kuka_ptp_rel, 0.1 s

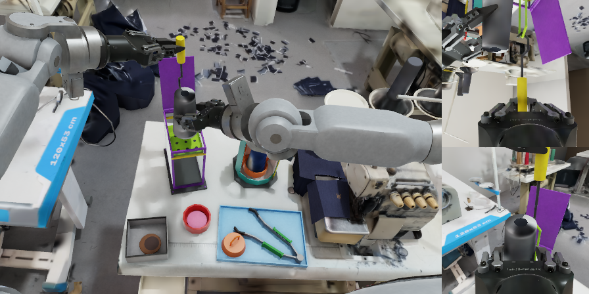R joints 5 77 -62 90 91 -21 40, 587 207 272, 65 54 -53, 64 -77 0, 56. L joints 23 -27 7 -82 123 -20 -49, 637 220 422, 52 -80 -30, 84 55 -1, 18. Camera 10 200 854, 62 -10 -78, -6 -99 8

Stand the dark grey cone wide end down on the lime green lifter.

R: PTP_REL {A1 -0.56, A2 0.00, A3 -0.37, A4 -0.47, A5 -0.87, A6 0.68, A7 -0.45}
R: GRIP(15.5)
L: GRIP(0.0)
